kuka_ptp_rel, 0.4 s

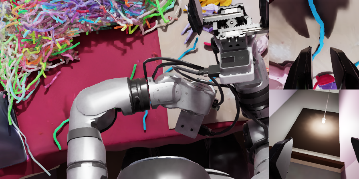R joints -37 -9 2 -4 -11 -41 -12, 295 -94 412, 31 19 93, -3 -98 21, 80. L joints -76 15 -80 3 41 -29 -73, 205 -72 32, 16 -13 -98, 47 88 -4, 24. Camera 130 -20 940, 11 11 -99, -10 -99 -12

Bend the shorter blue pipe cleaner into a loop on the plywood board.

L: PTP_REL {A1 0.59, A2 -0.54, A3 -0.89, A4 1.34, A5 1.29, A6 -0.05, A7 1.48}
L: GRIP(23.8)
